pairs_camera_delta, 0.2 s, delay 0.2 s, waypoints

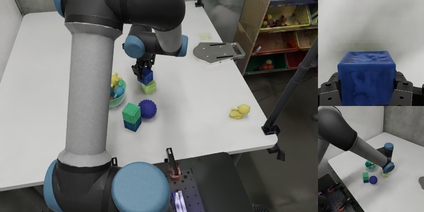R -66 -148 1141, 0 65 76, 63 -59 50, 45. Camera 864, 0 -65 -76

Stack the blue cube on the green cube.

position x=-2 y=-7 z=-22 rotation rx=-0.2 ry=-0.5 rz=-0.5 grip=-40
